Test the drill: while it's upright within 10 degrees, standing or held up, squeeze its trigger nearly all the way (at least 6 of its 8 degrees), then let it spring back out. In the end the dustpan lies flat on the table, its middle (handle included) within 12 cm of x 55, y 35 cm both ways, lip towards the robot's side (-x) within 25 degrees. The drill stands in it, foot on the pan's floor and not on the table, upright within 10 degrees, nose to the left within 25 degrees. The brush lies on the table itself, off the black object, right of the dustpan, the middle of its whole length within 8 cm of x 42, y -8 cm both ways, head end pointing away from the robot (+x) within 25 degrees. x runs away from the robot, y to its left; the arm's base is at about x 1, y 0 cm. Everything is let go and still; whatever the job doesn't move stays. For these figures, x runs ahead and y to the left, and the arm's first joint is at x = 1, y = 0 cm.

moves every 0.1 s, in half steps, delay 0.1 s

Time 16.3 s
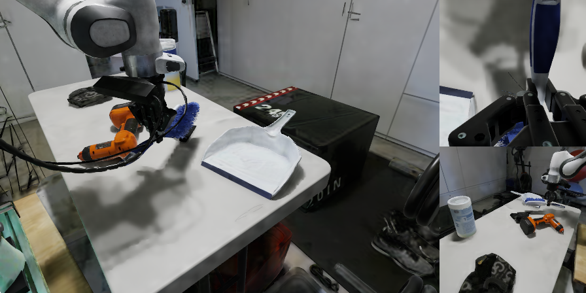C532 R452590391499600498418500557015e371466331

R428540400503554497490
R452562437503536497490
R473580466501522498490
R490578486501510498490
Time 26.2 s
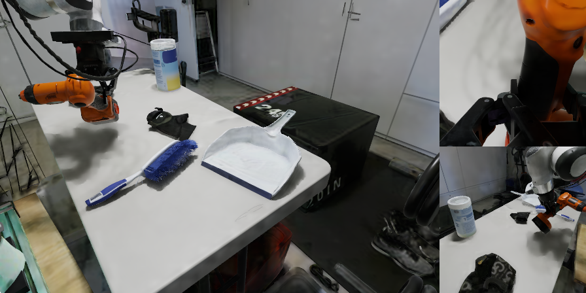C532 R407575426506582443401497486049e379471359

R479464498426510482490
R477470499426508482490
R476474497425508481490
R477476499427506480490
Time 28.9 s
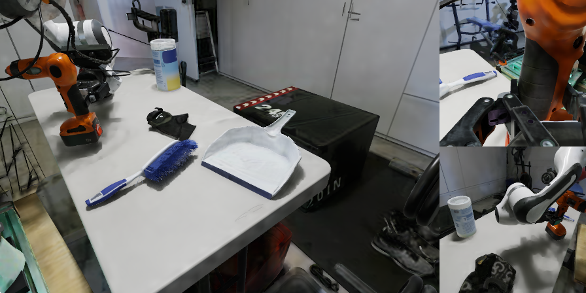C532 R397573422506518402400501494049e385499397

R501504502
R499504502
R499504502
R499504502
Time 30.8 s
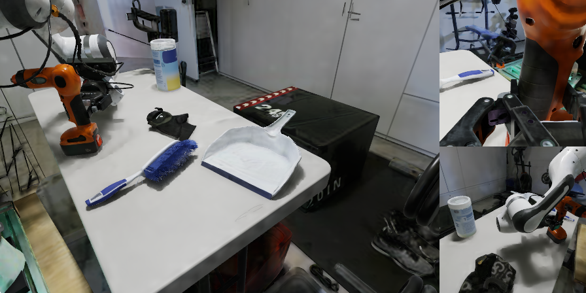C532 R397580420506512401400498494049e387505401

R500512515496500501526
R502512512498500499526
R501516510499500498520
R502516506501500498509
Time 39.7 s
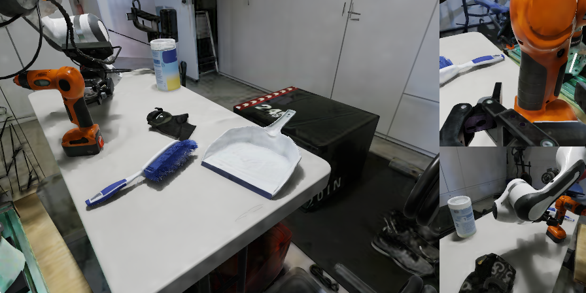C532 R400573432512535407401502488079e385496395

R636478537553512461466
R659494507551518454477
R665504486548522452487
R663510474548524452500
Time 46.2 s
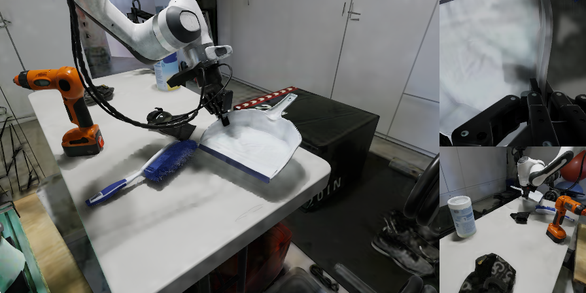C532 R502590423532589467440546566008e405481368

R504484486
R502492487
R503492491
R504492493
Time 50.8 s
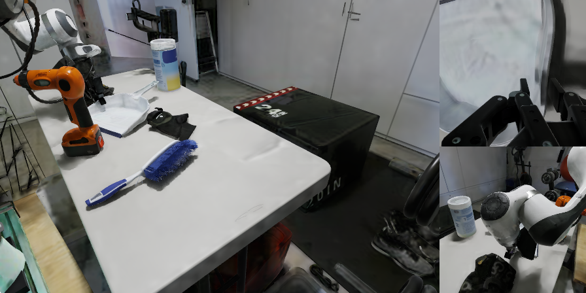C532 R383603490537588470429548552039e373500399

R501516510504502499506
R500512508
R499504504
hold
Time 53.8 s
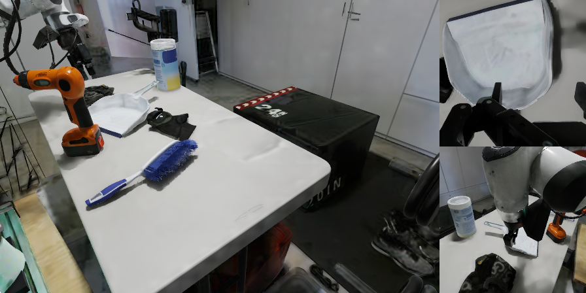C532 R379572487533591476434540563082e372487386

R515354376519530509500
R514362371520532511500
R514368366520534513500
R516382357523538514500
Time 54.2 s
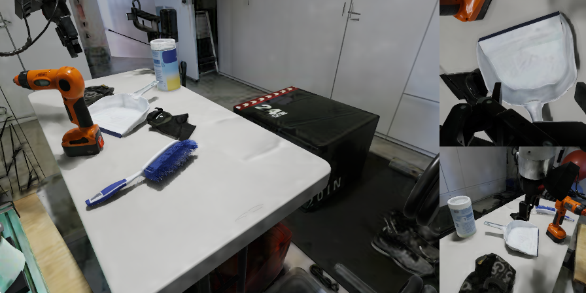C532 R382549471525595481442531575082e372473365

R518392351525542515500
R522416335526546517500
R523438326527550519500
R525472317528552523500
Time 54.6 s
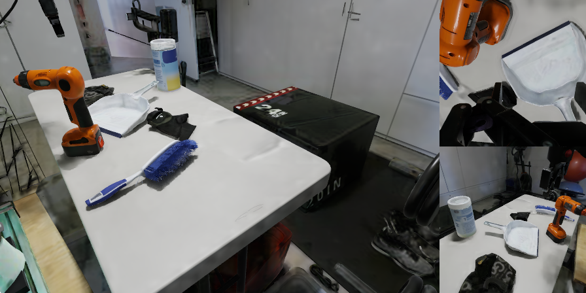C532 R385533449515598487457519588082e369467339

R524498315530554524500
R521536346527546521500
R513564377524540518500
R504576428519526513500
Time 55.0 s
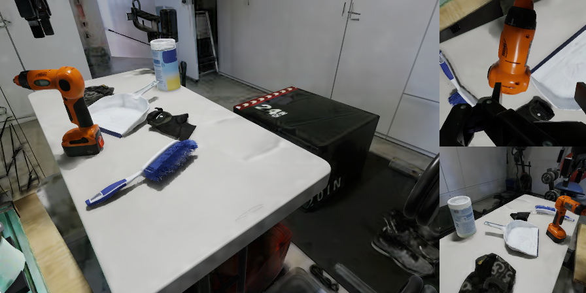C532 R390533424504600494477507597082e363468314

R497578468513516509500
R494552495510510505500
R495528510507508504500
R496508516507506504500
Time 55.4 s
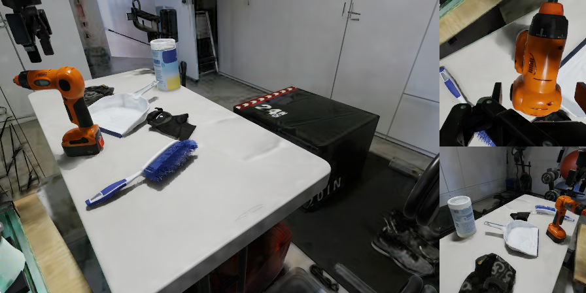C532 R390543418502600496481504598082e361471304

R497498518507506504500
R495494518507506504500
R497494518507506504500
R498494513506504505500
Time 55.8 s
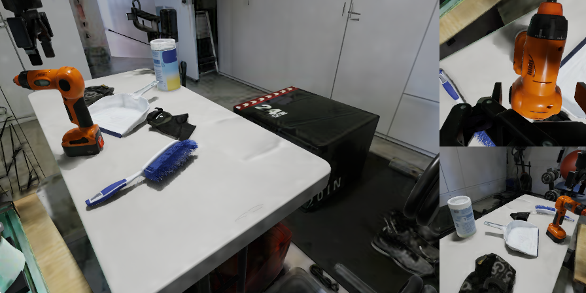C532 R390543419501600498483502598082e361471304

R500496508
R501498504
hold
hold
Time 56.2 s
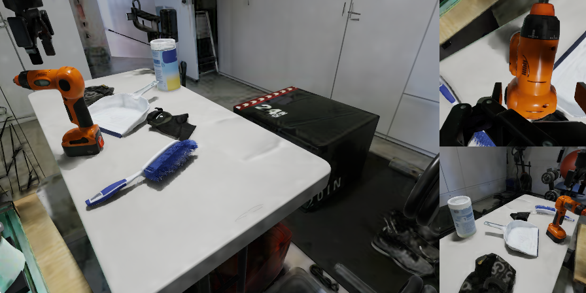C532 R390543420499600500484500599082e361471304

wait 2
R499516504499504498500
R500532506499508498500
R500552506499510498500
R499568504498510499500
R499570502498506499500
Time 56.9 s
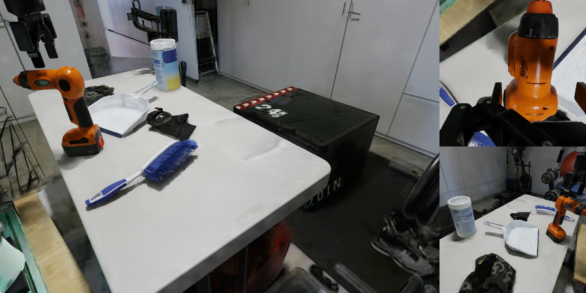C532 R390547421499600501488499599082e361471304

R499568502
R499558502
R498548501
R498532501
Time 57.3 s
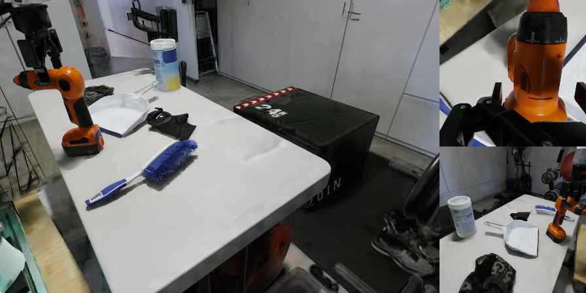C532 R390556421499600500489500599082e361470305

R498520501
R498512501
R498508501
R498506501
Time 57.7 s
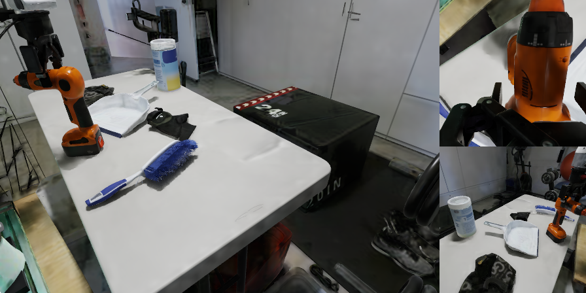C532 R390558421500600500489500599082e361470306

R500506500
hold
hold
hold
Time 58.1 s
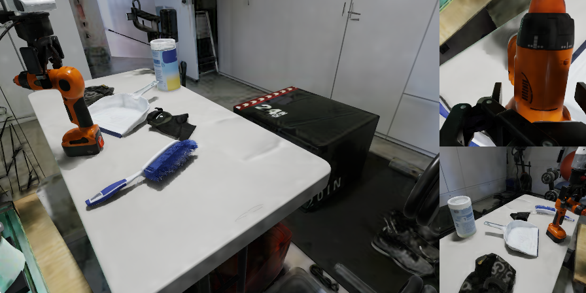C532 R390559421500600500489500599082e360470306

hold
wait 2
R500498500500500500460
R500498500500500500460
R500498500500500500460
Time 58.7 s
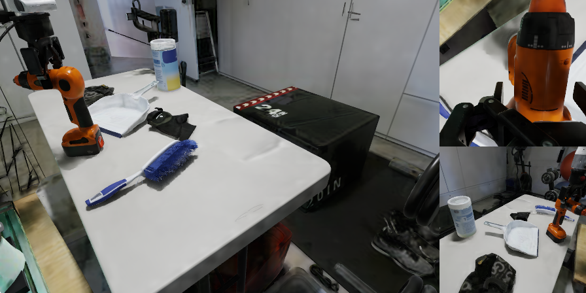C532 R390559421500600500489500599068e360470307

R500498500500500500460
R500498500500500500460
R500498500500500500460
R500498500500500500460
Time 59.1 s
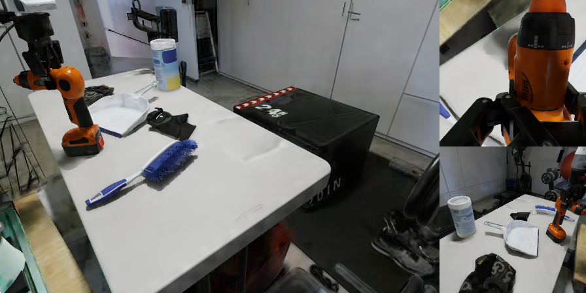C532 R390559421500600500489500599052e360470307

R500498500500500500460
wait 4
R500478500
R500458500
R500426500
R501396502
R501388504
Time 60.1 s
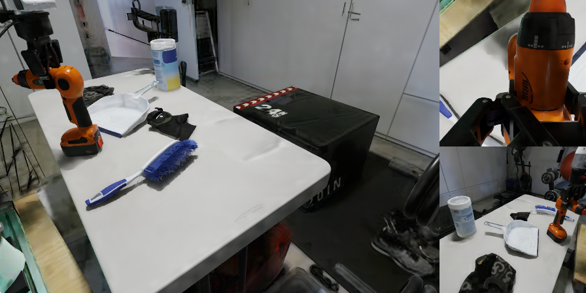C532 R389556420500600498489502599052e360470306

R504390505
R503418503
R504440501
R504458499
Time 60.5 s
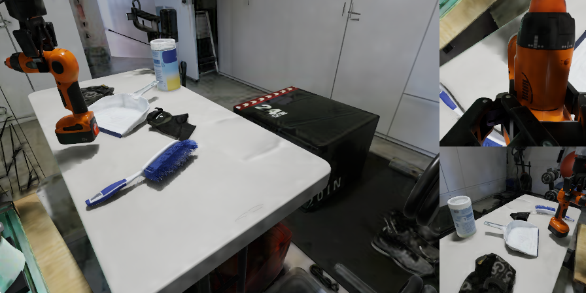C532 R389547421500600499489501599052e360470306

R504464499
R504466499
R504466499
R504468499
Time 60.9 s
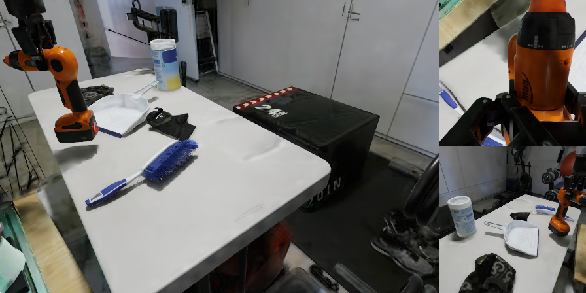C532 R389545421500600499490501599052e360471306

R504474499
R502486499
R502496499
R502504499
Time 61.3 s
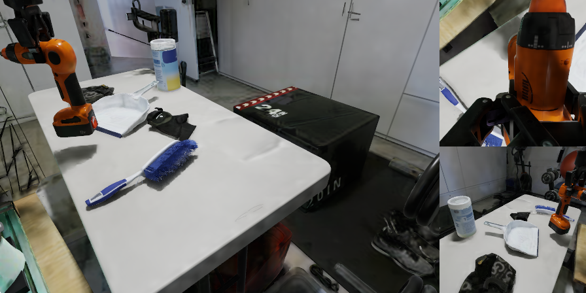C532 R389541421500600500490500599052e359471305

R502506499
R502506499
R502506499
R502506499
R502506499
R502506499
R502504501
hold
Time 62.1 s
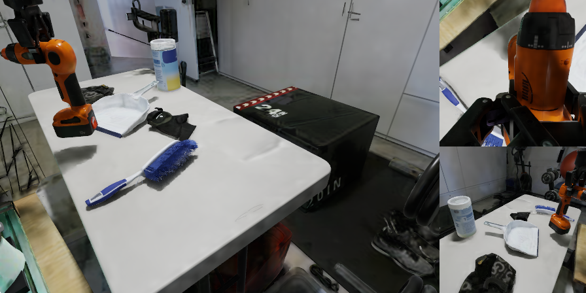C532 R389542421500600499490501599052e359471305

hold
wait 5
R504496526502508499490
R508494548502518499490
R519490592500536500490
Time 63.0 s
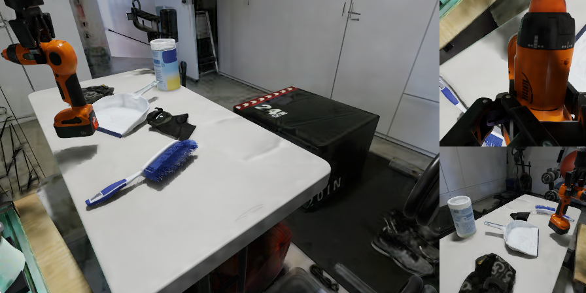C532 R390542423500600500493500600052e360469309

R526484630500554500490
R532484664498566501490
R533488686497572503490
R533498695497574503490
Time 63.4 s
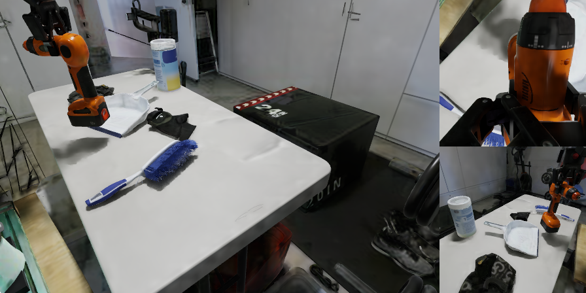C532 R395540439501600502517498598052e364467322

R534504699497576503490
R533516686497572503490
R529524675497568503490
R520546636497554505490
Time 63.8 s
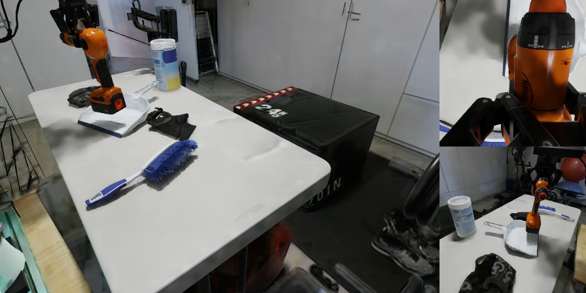C532 R400543464501600501549499587052e372467345

R511564601499540504490
R501570560499526502490
R493566531499516502490
R488548514498510501490
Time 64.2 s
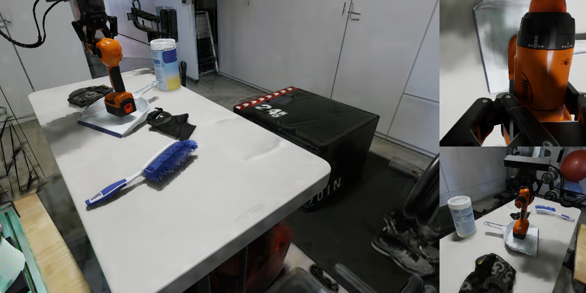C532 R404554476500600500561500579052e379470359

R485534506500508500490
R485516500502506499490
R484506496502506499490
R484504496502506499490
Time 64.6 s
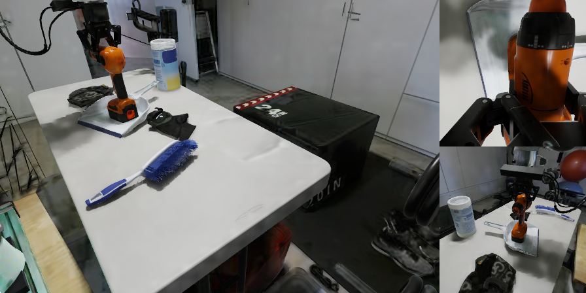C532 R404558478500600499561501579052e380471362

R484504496502506499490
R486504496502506499529
R486504496502506499529
R486504494502506499529
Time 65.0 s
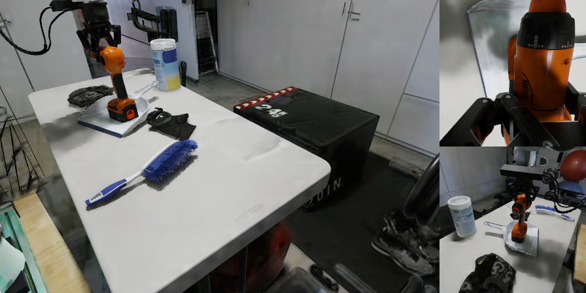C532 R403557479500600501562499578060e380471361

R488508487498504501522
R493516483496502501512
R498520488
R502516493
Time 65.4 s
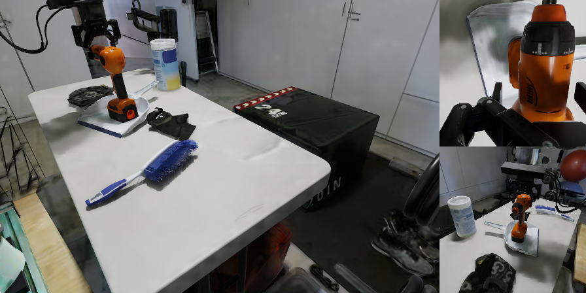C532 R402557477500600501564499577081e379470360

R501510498
hold
R499500504
R497498505
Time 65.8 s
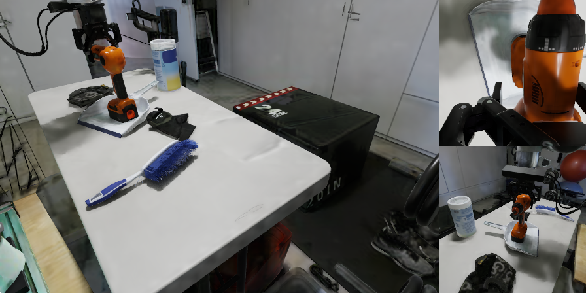C532 R402558477500600500564500577081e379470360

R497498505
R497498505
R499498504
R499498504
R499498504
R499498504
R499498504
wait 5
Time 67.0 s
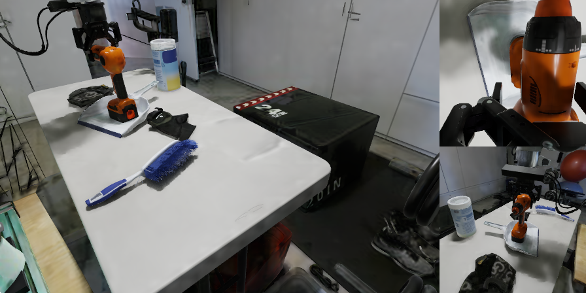C532 R402558477500600501564499577081e379470360

hold
hold
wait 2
R499480498
R499462496
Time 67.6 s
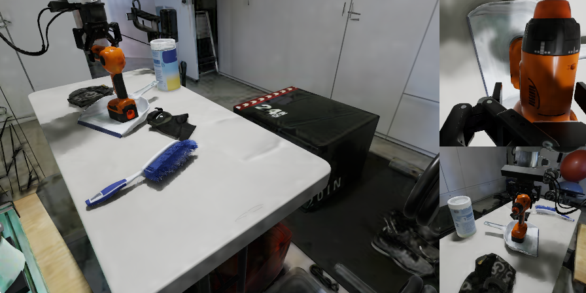C532 R402558477500600500564500577081e380471361

R499426496
R501396496
R500384494
R500384494
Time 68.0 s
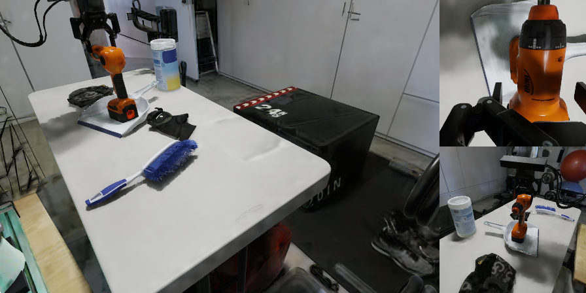C532 R402544478500600500563500577081e379470360

R500406492
R500430494
R500460494
R501482496
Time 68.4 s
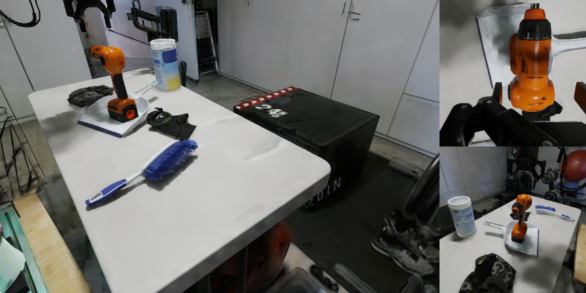C532 R402534478500600501563500577081e379470359

R501494496
R501498496
R503498495
R503498497
R501498498
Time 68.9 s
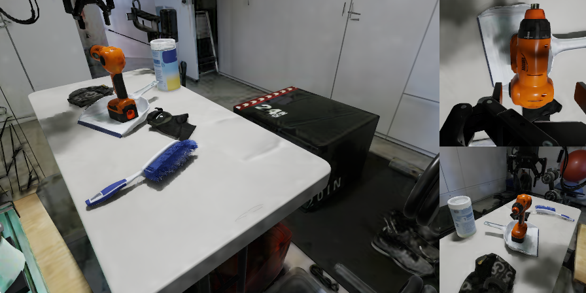C532 R401533477500600500563500577081e379470359

hold
hold
hold
hold
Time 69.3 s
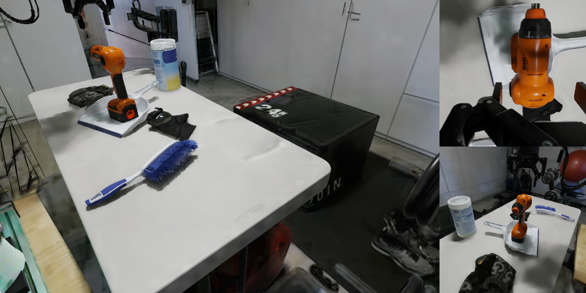C532 R401533477500600500563500577081e379470359

hold
hold
hold
hold
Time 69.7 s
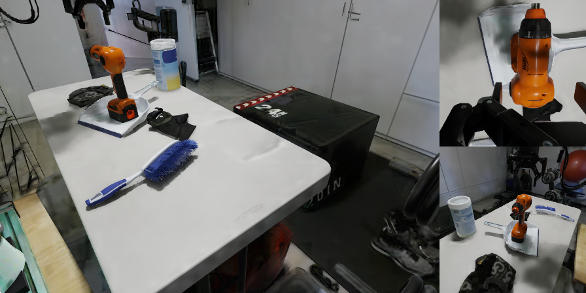C532 R401533477500600500563500577081e379470359

hold
hold
hold
hold
